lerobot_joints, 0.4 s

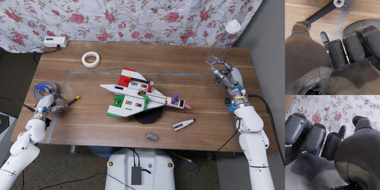R joints -67 -40 13 -108 40 -3 9, 594 -302 334, 44 89 12, -87 40 28, 21, tips -37 -152 231, -34 -179 232, -13 -144 135, 8 -147 132, 28 -154 129. L joints 81 62 -3 -104 2 21 6, 515 445 53, 27 -28 -92, 75 66 2, 28, tips -60 147 225, -59 184 225, -25 147 126, -5 154 128, 13 161 121. Camera 149 4 947, 43 0 -90, 2 -100 1
{"right_j1.pos": -67.2, "right_j2.pos": -40.1, "right_j3.pos": 12.9, "right_j4.pos": -108.1, "right_j5.pos": 40.0, "right_j6.pos": -3.3, "right_j7.pos": 9.4, "right_grip.pos": 22, "right_thumb_x.pos": -36.9, "right_thumb_y.pos": -151.9, "right_thumb_z.pos": 231.2, "right_index_x.pos": -33.8, "right_index_y.pos": -179.4, "right_index_z.pos": 232.3, "right_middle_x.pos": -13.0, "right_middle_y.pos": -144.2, "right_middle_z.pos": 134.9, "right_ring_x.pos": 7.9, "right_ring_y.pos": -146.9, "right_ring_z.pos": 131.7, "right_little_x.pos": 28.5, "right_little_y.pos": -154.0, "right_little_z.pos": 128.9, "left_j1.pos": 81.3, "left_j2.pos": 62.1, "left_j3.pos": -2.7, "left_j4.pos": -103.7, "left_j5.pos": 2.0, "left_j6.pos": 20.6, "left_j7.pos": 5.9, "left_grip.pos": 29, "left_thumb_x.pos": -59.7, "left_thumb_y.pos": 146.7, "left_thumb_z.pos": 224.5, "left_index_x.pos": -59.5, "left_index_y.pos": 183.5, "left_index_z.pos": 225.1, "left_middle_x.pos": -24.8, "left_middle_y.pos": 147.1, "left_middle_z.pos": 125.9, "left_ring_x.pos": -5.4, "left_ring_y.pos": 153.7, "left_ring_z.pos": 128.3, "left_little_x.pos": 12.7, "left_little_y.pos": 160.8, "left_little_z.pos": 120.6}

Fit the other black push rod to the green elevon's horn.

{"right_j1.pos": -67.2, "right_j2.pos": -40.1, "right_j3.pos": 12.9, "right_j4.pos": -108.1, "right_j5.pos": 40.0, "right_j6.pos": -3.3, "right_j7.pos": 9.4, "right_grip.pos": 24, "right_thumb_x.pos": -36.5, "right_thumb_y.pos": -152.7, "right_thumb_z.pos": 230.9, "right_index_x.pos": -33.7, "right_index_y.pos": -179.2, "right_index_z.pos": 232.3, "right_middle_x.pos": -13.0, "right_middle_y.pos": -144.2, "right_middle_z.pos": 134.9, "right_ring_x.pos": 7.9, "right_ring_y.pos": -146.9, "right_ring_z.pos": 131.7, "right_little_x.pos": 28.5, "right_little_y.pos": -154.0, "right_little_z.pos": 128.9, "left_j1.pos": 80.3, "left_j2.pos": 61.9, "left_j3.pos": -1.7, "left_j4.pos": -103.0, "left_j5.pos": 2.4, "left_j6.pos": 20.1, "left_j7.pos": 6.2, "left_grip.pos": 32, "left_thumb_x.pos": -59.7, "left_thumb_y.pos": 146.8, "left_thumb_z.pos": 224.5, "left_index_x.pos": -59.3, "left_index_y.pos": 183.2, "left_index_z.pos": 225.0, "left_middle_x.pos": -24.8, "left_middle_y.pos": 147.1, "left_middle_z.pos": 125.9, "left_ring_x.pos": -5.4, "left_ring_y.pos": 153.7, "left_ring_z.pos": 128.3, "left_little_x.pos": 12.7, "left_little_y.pos": 160.8, "left_little_z.pos": 120.6}
